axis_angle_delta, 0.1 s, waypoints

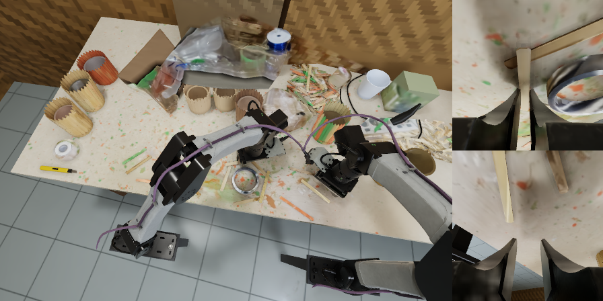R 247 -279 53, 0 0 -100, 83 -56 0, 29. L 314 40 19, -1 0 -100, -94 -34 1, 10. Camera 38 53 747, 39 6 -92, 15 -99 0

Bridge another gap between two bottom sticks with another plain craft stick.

right position: 0.0 -0.1 0.1; rotation: -0.98 0.13 -0.15 0.5; gripper: 3.0
left position: -0.1 0.0 0.2; rotation: 0.42 -0.43 0.80 0.4; gripper: 0.0
